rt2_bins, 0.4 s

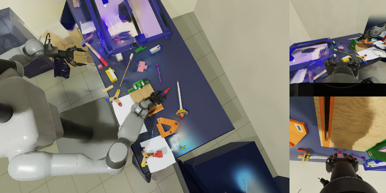R 716 -20 26, 70 27 -67, -36 93 0, 34. L 305 338 209, 80 -20 -56, -26 -96 -4, 89. Camera 461 -308 1344, 9 23 -97, 93 -36 0

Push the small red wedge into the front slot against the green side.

0 133 130 123 128 128 128 159 128 128 128 128 128 128 0
